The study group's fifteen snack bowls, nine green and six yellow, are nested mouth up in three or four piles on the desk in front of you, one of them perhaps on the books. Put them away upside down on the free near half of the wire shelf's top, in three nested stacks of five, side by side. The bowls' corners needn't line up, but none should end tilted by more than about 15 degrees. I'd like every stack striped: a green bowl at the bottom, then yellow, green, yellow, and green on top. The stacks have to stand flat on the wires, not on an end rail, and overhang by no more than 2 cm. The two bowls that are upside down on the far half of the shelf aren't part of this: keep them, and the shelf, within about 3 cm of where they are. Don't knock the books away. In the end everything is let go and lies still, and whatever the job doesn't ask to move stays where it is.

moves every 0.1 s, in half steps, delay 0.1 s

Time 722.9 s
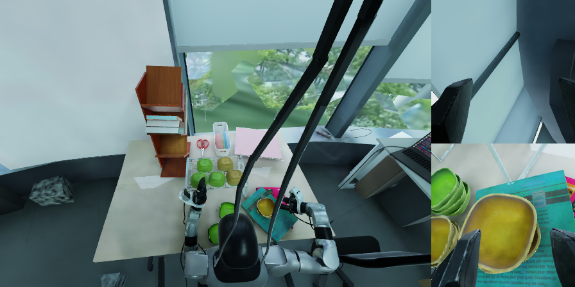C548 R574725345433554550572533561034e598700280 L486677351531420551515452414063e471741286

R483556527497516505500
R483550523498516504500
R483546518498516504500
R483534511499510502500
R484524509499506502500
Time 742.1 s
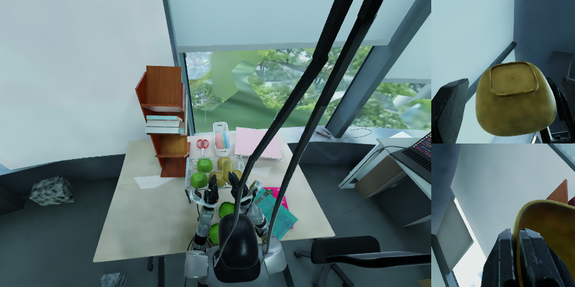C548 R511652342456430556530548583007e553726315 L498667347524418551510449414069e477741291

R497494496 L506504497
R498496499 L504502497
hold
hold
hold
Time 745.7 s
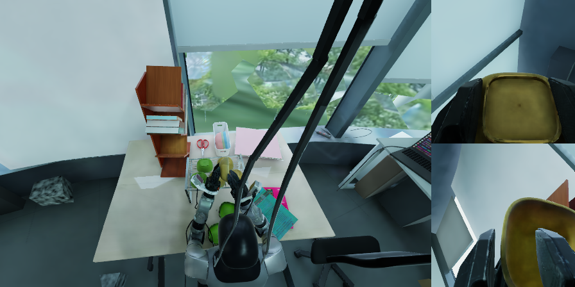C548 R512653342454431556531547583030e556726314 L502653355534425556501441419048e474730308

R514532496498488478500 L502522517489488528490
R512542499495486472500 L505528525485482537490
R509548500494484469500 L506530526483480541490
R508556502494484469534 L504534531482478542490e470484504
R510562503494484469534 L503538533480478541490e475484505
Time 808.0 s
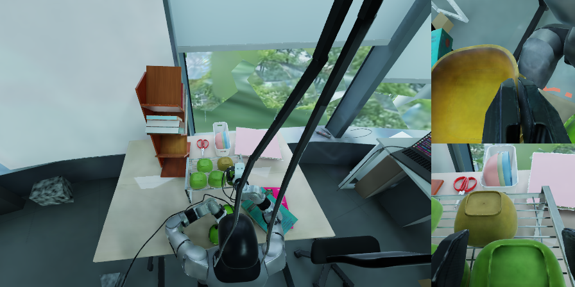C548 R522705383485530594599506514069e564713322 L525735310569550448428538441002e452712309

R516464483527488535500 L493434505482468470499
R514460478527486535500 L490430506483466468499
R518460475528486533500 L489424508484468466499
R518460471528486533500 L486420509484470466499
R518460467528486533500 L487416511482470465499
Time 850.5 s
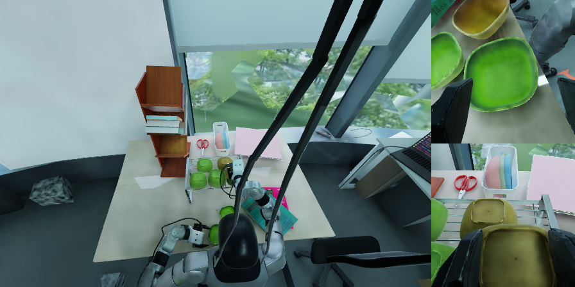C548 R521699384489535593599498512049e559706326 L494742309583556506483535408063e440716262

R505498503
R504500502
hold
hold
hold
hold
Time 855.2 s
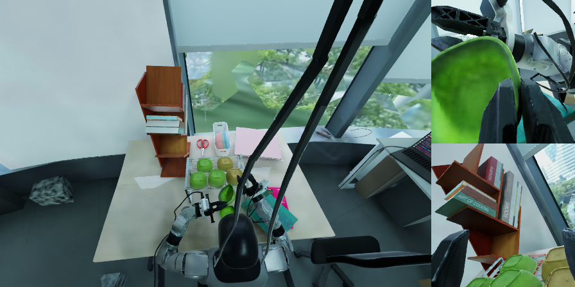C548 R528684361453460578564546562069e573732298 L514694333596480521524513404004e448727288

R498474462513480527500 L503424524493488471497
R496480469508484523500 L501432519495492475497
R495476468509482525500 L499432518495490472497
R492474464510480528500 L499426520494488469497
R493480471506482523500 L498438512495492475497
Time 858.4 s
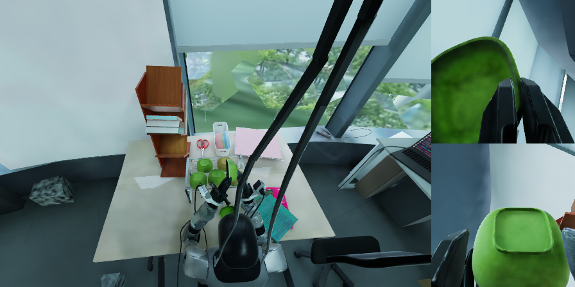C548 R521661348466417544493549587069e553736303 L514655342552431549542470414004e469730307

R487472525497494494500
R490480522496496495500
R493482517
R497490510498500499460 L504502500
R499494506501500498460 L504504500
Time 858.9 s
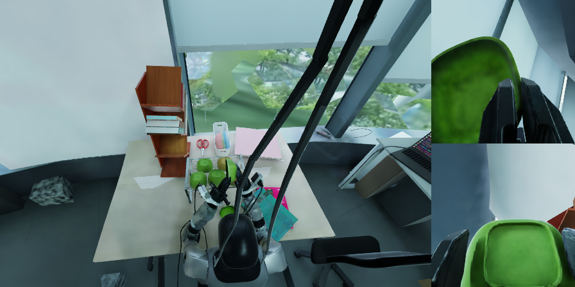C548 R519656352462419545492552585057e552732309 L513654341552430549542470414004e469730307

R501494498503500499460 L504504502
R499494497503498499460 L504504500
R499494497503500499460 L504504500
R499494497503500499460 L504504502
R499496497
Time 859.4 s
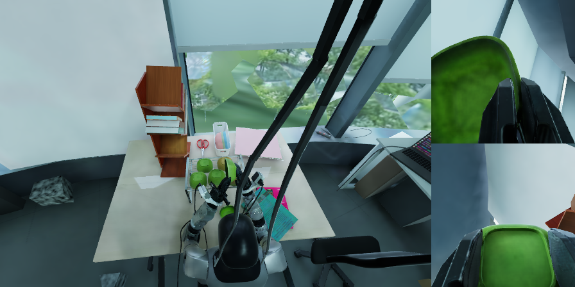C548 R519656352462419545492551585048e552731310 L513654341551430549542470414004e469730307

R499496497
hold
hold
R503498499 L499502502500500500526
R504498500 L497504501500500500526
R511502506498500499490 L493508496501502503519
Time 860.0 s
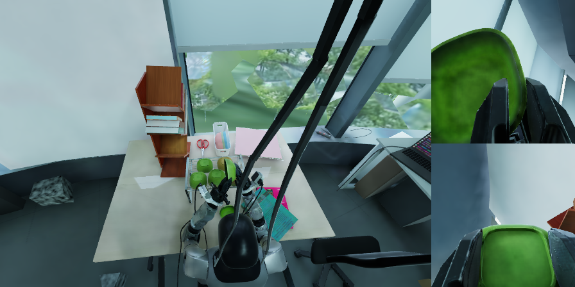C548 R518655352461419543491550586049e553731310 L514656342554432549542470414027e468730306

R521504511496502498490 L483508489505502503500
R521508520493508487490 L487516482511508513500
R519512528489514478490 L494522477518514521500
R515516535487518470490 L503532477521518529500
R513516539484520466490 L507540479520520531500
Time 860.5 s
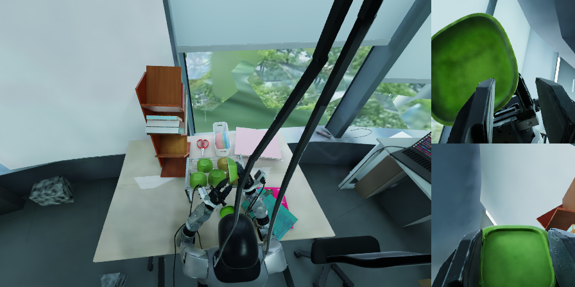C548 R520657355454425548503553585049e558729312 L515663340566438541539482410029e462731302

R510520544483522464490 L511550476521520532534
R510524549480522465490 L513554475521520532534
R508530552480524465490 L515562476523520533521
R508532552480524465490 L518568475522520535500
R508534552482524465490 L517574477522520535500
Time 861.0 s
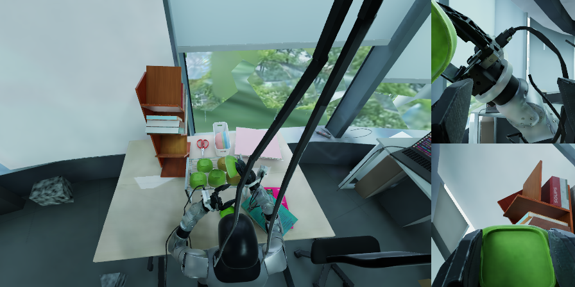C548 R520661364444446563532556576049e566723315 L519678334587454520524502403063e456730297

R507536549482522465490 L515572476523518533500
R507530538486516476490 L509548484518512521500
R508530536486518476490 L507548483518512521500
R509534539485518474490e502486508 L509556480519516524500
R510528533487516477490e501488507 L506548485516512520500
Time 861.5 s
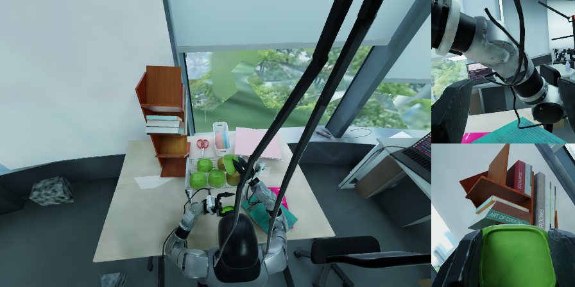C548 R519667371441466573553553567049e570717317 L523693330596473503508516402063e454730295

R512532533487518477490 L504552484518514521500
R517532536487524473490 L503558481520516522500
R515528531490520476490 L503548486519512519500
R513534530486520475490 L501552485518514521500
R514538533486522472490 L501560480521518525500
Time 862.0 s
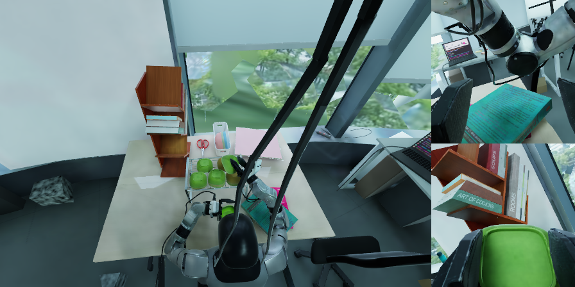C548 R518674376444483581568546557049e570713319 L525707326599490490493525403063e453729294

R514530528489518478490 L499548486519514519500
R515536526486520475490 L499550486521516520500
R517542527487524470490 L498556483523520524500
R517548527483526464490 L496568482525524529500
R518552526481526463490 L493568483526524532500
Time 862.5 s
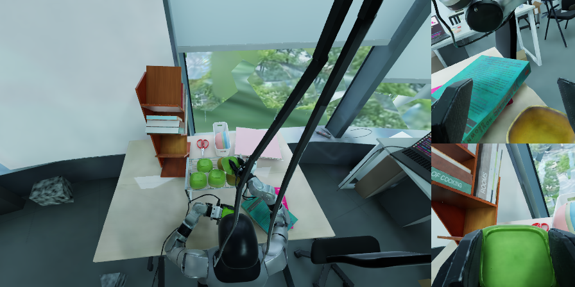C548 R518682380453503588584533544049e570709321 L525723321596513475473532409063e454729295

R519534519486520475490 L494540490519516519500
R517534516487518477490 L493534492520516518500
R517534514487518477490e484494509 L493532492520518518500
R516528513488516480490 L495528493520516518500e494480520
R515528510488516480490 L494524494518516517500e490474522
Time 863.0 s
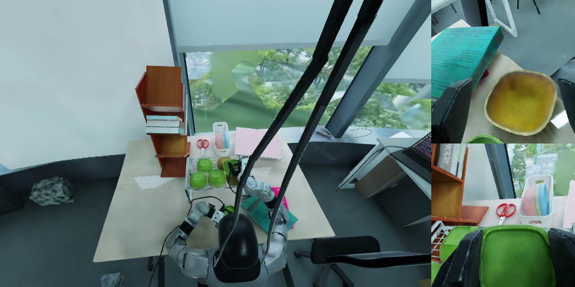C548 R518690383464519591593518533049e568706323 L524733319589531466456534417063e454728298

R521522511490518481490 L493520496518516517500
R514524508490516481490 L497516496517516514500
R513520505490514485490 L496512498515512510500
R513516505492512489490 L497506501514512508500
R513516505493510492490 L499502502514512508500e496474520
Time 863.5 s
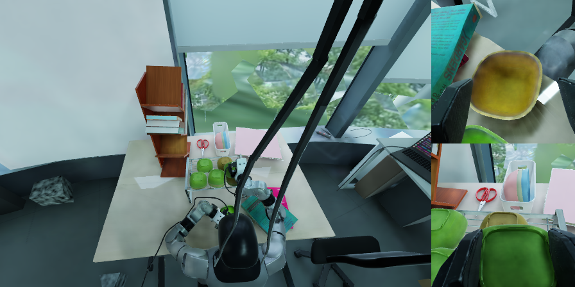C548 R520695384476530592597504524049e564705325 L523740317579546459442533425063e454724302

R511516506495510493490e485508503 L498500504516512509500e496468525
R511514506495510493490e483508502 L497502501515512510500
R512508507497508494490 L501498498511510506500
R525502509499512497490 L501494503510506503500
R517496507500508500490 L503490504508504498500
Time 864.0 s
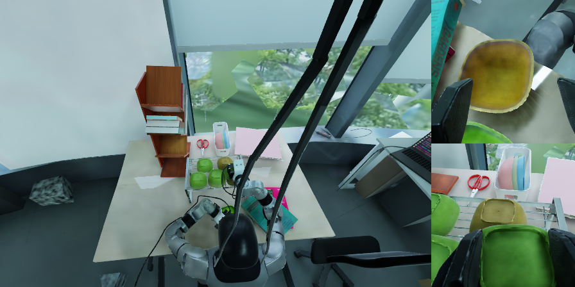C548 R519700383480536591597498522049e562705325 L522743316571556457434531432063e453720305

R513494505501506503490 L504486505507502495500
R512494507501506503490 L504484505507502495500
R512494507501506503490 L503484506507502495500
R512494507501506503490 L502486505506502494500
R511492506501506503490 L501492503
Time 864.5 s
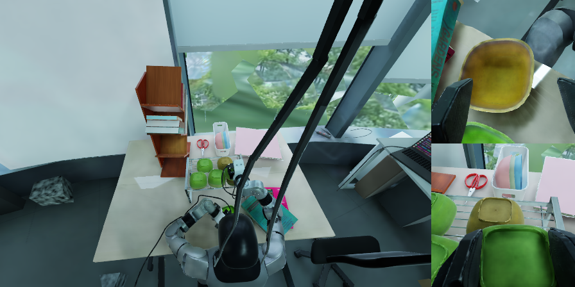C548 R520700384481536591598498521049e562705325 L522742317571556458434534433063e454720306

R507494504 L502494501
R504496502
hold
hold
hold
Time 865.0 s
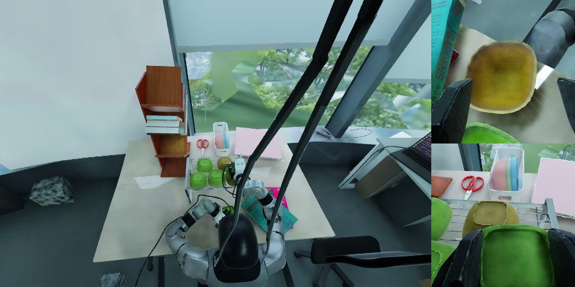C548 R521699384483535592598499519049e562705325 L522741317572555458434535434063e454720306

hold
R500514500 L505514491500504500467
R501530498 L509526482500508500467
R501534498 L512538474500510500479
R496528498 L512542474502510501500
R495520497 L512540474502512501500e510504503
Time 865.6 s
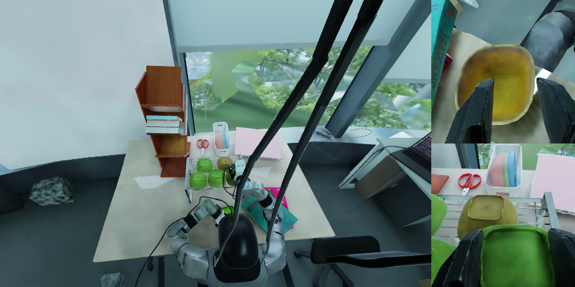C548 R522703384484535592598499518049e562708324 L524745314570554454431535437030e456722306

R496522498 L511540476502512501500e511502506
R496522498 L508538477499514502500
R496520498 L507534479500512500500
R496518498 L507530483500512500500
R496518498 L504528484500512500500
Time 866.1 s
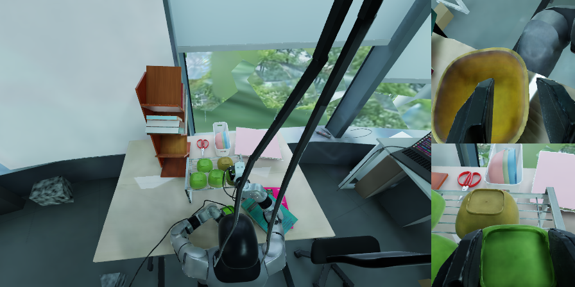C548 R522706384484535592598499518049e563710323 L527752310567554449427536443030e458724307

R497516496 L503524486500508500500
R497514496 L501520489e502496505
R497510496500498500522 L500512491499502502470e497492505
R496508498500498500522 L498508492499502502470
R496506498500498500519 L499502493498502499484
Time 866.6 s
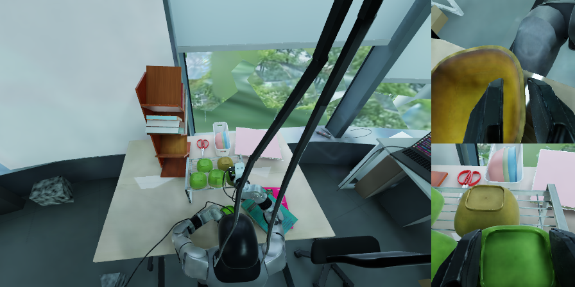C548 R522707384483534592598500518066e563711323 L528755308565554447425536445002e460724307

R496508498 L497504496
R497508496 L497504496
R499508497 L497504496
R498504499 L498502495
R500482500 L497472496
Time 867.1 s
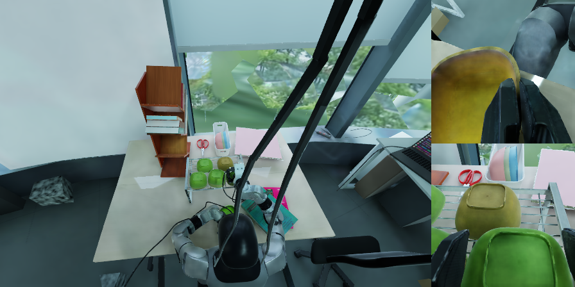C548 R521708384483535592598500519069e563711323 L528755308565554447425537445002e459723307

R500460500 L499442497
R501454498505496507500 L500430500496494495499
R505462496512492516500 L504436502491486488499
R507468490519488524500 L500442509485476481499
R507466488525486529500 L498438512481470476499
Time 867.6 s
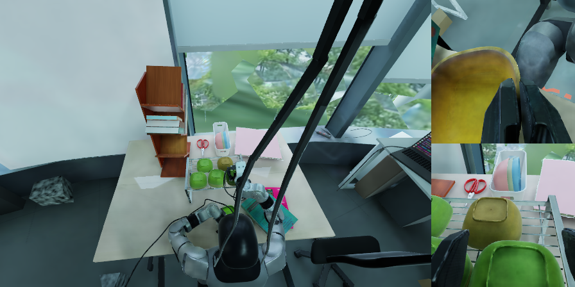C548 R521701383477529593597505523069e565711322 L527744308570550448429536439002e455720307

R510462485529486531500 L493432517481466472499
R510460481530486532500 L491426520481466472499
R513460475530486532500 L489420524482466470499
R512460473530484532500 L488416527480466469499
R514460469529484531500 L486412531481466467499
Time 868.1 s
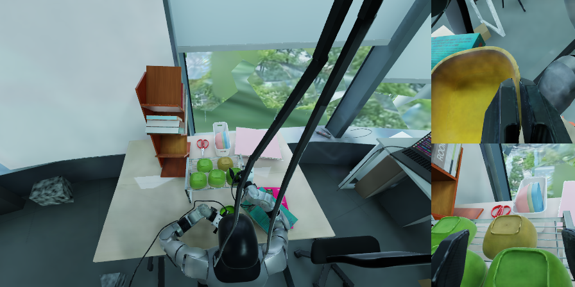C548 R523696379462504593591521536069e571719315 L524730313589528463455535418002e447718300

R514460466527484530500 L485410533483468468499
R511470476519490519500 L490436522489478478499
R511472476518490521500 L488436523489480478499
R509474471517486523500 L486430526487476477499
R510480473515488519500 L487438525490480481499
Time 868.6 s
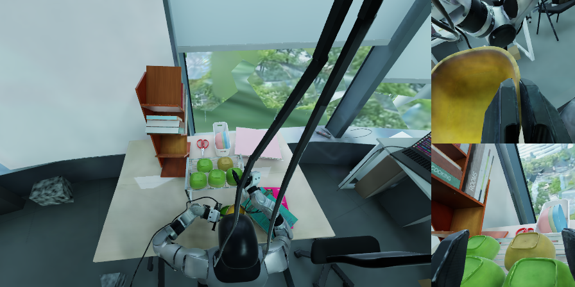C548 R525692373454484588582532548069e574725308 L521715319597508479477531408002e443714296

R508476473516488520500 L487434525489480478499
R506476467515486522500 L487428529486478475499
R508480473512488520500 L486438526489478478499
R505476469514488521500 L487434525489480478499
R505476466513484523500 L487428529488478475499
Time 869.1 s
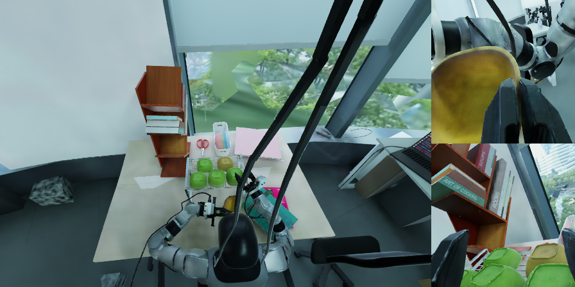C548 R527687367450469581572537559069e574729302 L519702324599492493495524403002e440711293

R503482470510486519500 L487436525489480478499e496496491
R503480470511486522500 L488434527487480477499
R499478463509484525500 L487426529486478475499
R500482470508486523500 L488436526489482478499
R499478468508484523500 L488434526489482478499
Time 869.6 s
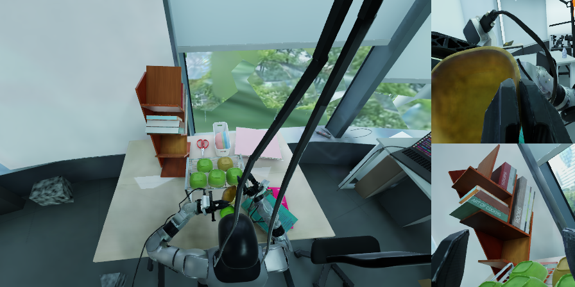C548 R527682360449454572559542569069e573733298 L516687330596474509512513402002e439710292

R498478465509482525500 L488426530486478475499
R497484471505484521500 L490440522489482478499
R496480470506482523500 L490438522487482477499
R493478467505480528500 L489430528485480474499
R491474461506476535500 L491418529481476467499
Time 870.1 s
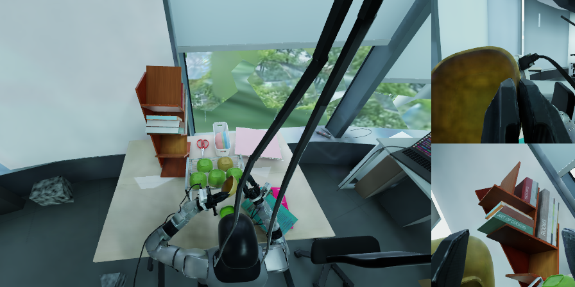C548 R528677354451440563543547577069e569735296 L515674336588460525526499404002e440709294

R488476464504476534500 L491422529478476465499
R489486474502482522500 L494450520486484476499e515514522
R489488478502482522500 L492456519487484477499e520518527
R488486480502482522500 L494458520487482477499
R489488483501482523500 L494458515486484479499
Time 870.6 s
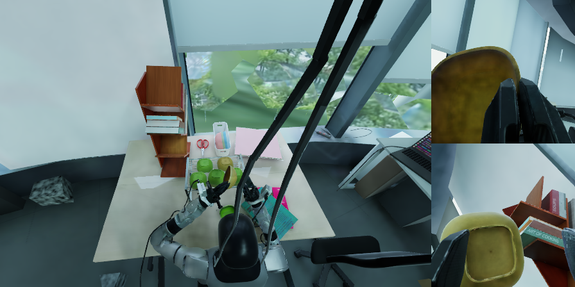C548 R527673349456429556526549583069e564738295 L514662340576449540535481408002e443710299

R489488487500484521500 L493464512486484479499
R488490489500484521500 L494472515485486481499
R488490489501486519500 L496476512489486483499
R489494492500486516500 L494480511491488484499
R490496493499490511500 L493486508494490490499
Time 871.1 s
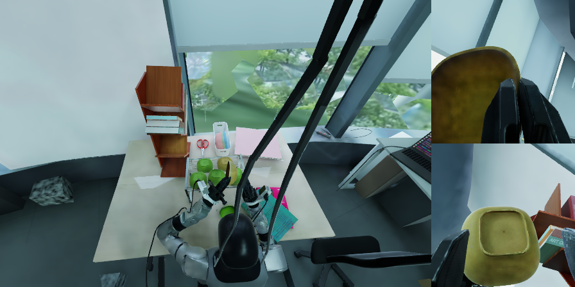C548 R526669346464422551510550586069e558739295 L514655343564444553539464415002e449712307

R489494494501486519500 L495480509489486483499
R488488493503480529500 L497476510484482475499e554512543
R490492497501484523500 L497480505488486480499e546512534
R489498499499488511500 L492492507496488491499
R490502497499492502500 L492498507500490500499
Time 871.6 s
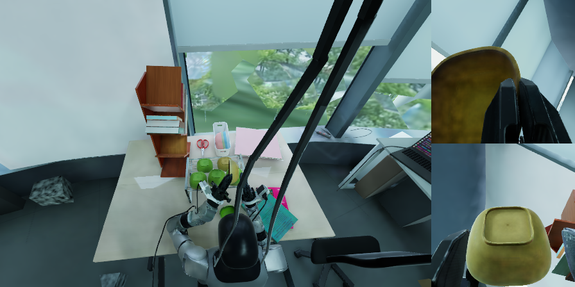C548 R526667346472416547499550587069e553739295 L514653344553442562539452422002e456713312

R490502497499494502500 L495496502503494499499
R491502495 L496496500
R490502497 L496496500
R493502496 L496496503
R495502497 L496498503
